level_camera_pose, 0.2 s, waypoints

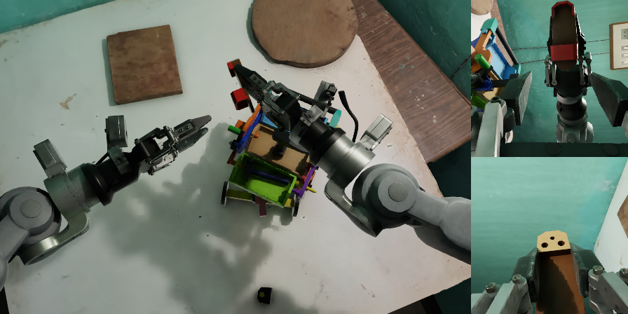R 10 624 366, -72 1 70, 10 99 9, 32. L -51 632 276, 84 7 54, 14 -99 -9, 59. Camera 922, 0 94 33, 100 0 0
R502656341428501570510599509032 L487658319584507554514401491059

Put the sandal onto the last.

R506656340425502566520596520000 L489660315584513553526405482060
